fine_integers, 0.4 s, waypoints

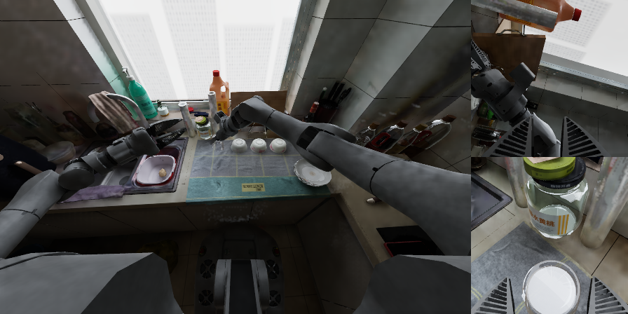R 678 144 74, 44 43 -79, 70 -72 0, 91. L 492 245 319, 65 -76 5, 17 21 96, 33. Base. Head 0 50. Camera 50 25 650, 64 0 -77, 1 -100 0
67776,14363,7415,-25550,-10368,-8797,9063,49158,24469,31937,13558,7144,3508,3266,0,0,0,0,8666

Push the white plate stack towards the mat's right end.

65827,12032,15403,-25038,-10214,-9618,9276,49165,24483,31947,13540,7138,3508,3410,1,1,9,0,8666
